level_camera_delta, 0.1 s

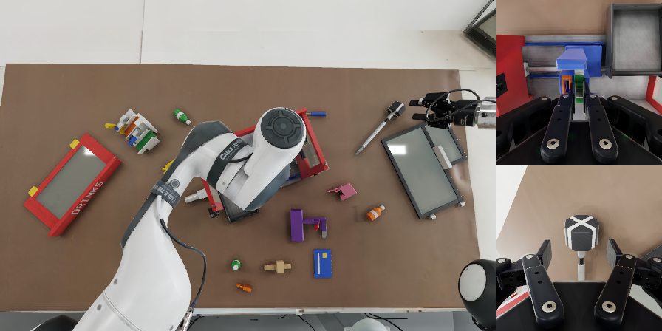R 549 833 304, -65 69 31, 56 71 -43, 63. L 65 746 108, 1 100 -3, -94 0 -34, 12. Camera 890, 2 99 14, 100 -2 0

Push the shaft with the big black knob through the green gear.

R496508506500501499499 L500500500500500500488
